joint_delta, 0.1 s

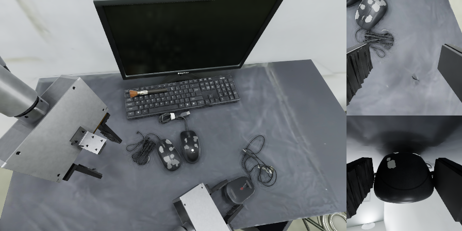R joints 7 70 4 -67 6 74 -79, 645 -169 35, 88 -12 -46, 13 99 0, 62. L joints -22 69 -36 -87 -73 100 -27, 435 86 194, 12 -28 -95, -83 -55 6, 71. Camera 503 -50 555, 28 32 -91, 81 -59 4

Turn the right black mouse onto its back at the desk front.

R496502497496499504504496 L501498501497504500498501
